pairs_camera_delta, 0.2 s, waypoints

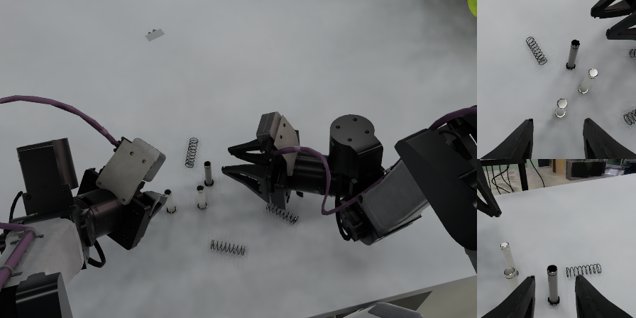R -6 4 865, -96 -14 25, 26 -81 52, 29. L -126 49 819, 45 -17 88, 81 50 -32, 36. Camera 815, 0 -53 -85

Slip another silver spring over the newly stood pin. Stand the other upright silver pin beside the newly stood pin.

R: position x=+18 y=-2 z=-18 rotation rx=-1.7 ry=+3.7 rz=-4.0 grip=+1 | L: position x=+0 y=+0 z=+0 grip=+1
